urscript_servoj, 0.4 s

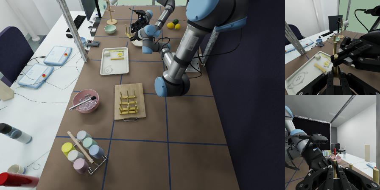R joints 31 -59 81 17 88 20, 493 -25 314, 43 90 -1, 90 -43 -1, 9. L joints -29 -126 -98 -136 -89 -26, 494 -24 245, 48 -61 -63, -79 -62 0, 18. Camera 357 1109 1015, 3 -57 -82, -100 -4 -1
servoj([0.5439, -1.0236, 1.4082, 0.2982, 1.5285, 0.3564]) # right
rq_move(230) # right
servoj([-0.5056, -2.2017, -1.7093, -2.3800, -1.5491, -0.4485]) # left
rq_move(203) # left

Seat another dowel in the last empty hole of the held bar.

servoj([0.5428, -1.0231, 1.4055, 0.3002, 1.5276, 0.3557]) # right
rq_move(186) # right
servoj([-0.5057, -2.2019, -1.7096, -2.3805, -1.5472, -0.4484]) # left
rq_move(254) # left
